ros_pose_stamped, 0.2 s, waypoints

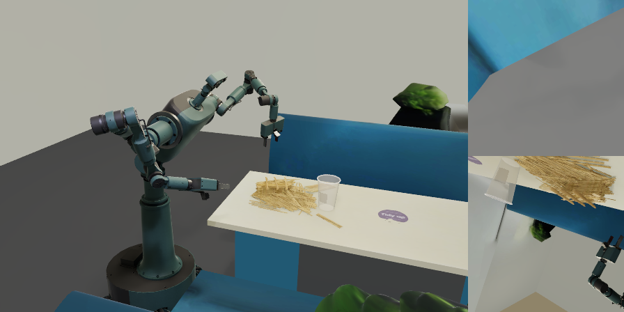R 526 -306 184, 55 77 -32, -83 45 -33, 86. L 537 546 109, -11 21 -97, -52 -84 -13, 86. Base. Camera 1055 -1718 865, -29 89 -34, 95 31 0
right_pose: {position: {x: 0.5261, y: -0.3064, z: 0.1837}, orientation: {x: -0.496, y: 0.644, z: 0.170, w: 0.558}}
right_gripper: {position: 0.0860}
left_pose: {position: {x: 0.5368, y: 0.5459, z: 0.1088}, orientation: {x: -0.957, y: 0.265, z: 0.080, w: 0.090}}
left_gripper: {position: 0.0860}
base: {forward: 0.0000, left: 0.0000, turn_left: 0.000}

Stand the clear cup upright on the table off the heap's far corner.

right_pose: {position: {x: 0.5262, y: -0.3064, z: 0.1839}, orientation: {x: -0.495, y: 0.644, z: 0.170, w: 0.558}}
left_pose: {position: {x: 0.5367, y: 0.5459, z: 0.1088}, orientation: {x: -0.957, y: 0.266, z: 0.080, w: 0.089}}
base: {forward: 0.0094, left: -0.0018, turn_left: 0.000}
